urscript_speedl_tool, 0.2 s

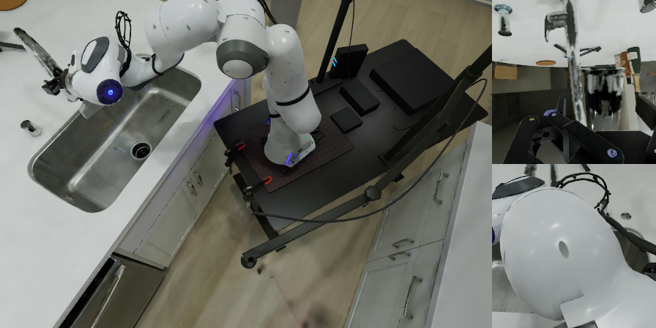R -623 719 673, -77 37 52, -58 -6 -81, 88. Camera 1230, 0 90 43, 100 0 0

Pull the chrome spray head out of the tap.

speedl(in_tool([0.001, 0.004, 0.005, 0.00, 0.00, 0.00]), a=5)
rq_move(116)
